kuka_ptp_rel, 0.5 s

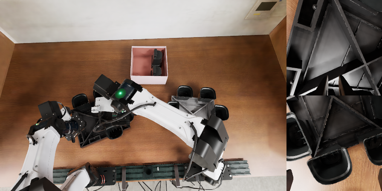R joints 54 117 105 -65 -3 -36, 255 120 158, 7 20 -98, 100 1 8, 95. L joints 24 74 37 -43 14 -21, 219 299 72, 26 -15 -95, 65 -71 29, 13. Camera 66 22 794, 37 -1 -93, -4 -100 -1

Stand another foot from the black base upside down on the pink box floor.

R: PTP_REL {A1 6.02, A2 2.58, A3 -2.67, A4 -0.74, A5 -2.22, A6 -6.25}
R: GRIP(95.0)
L: GRIP(12.5)
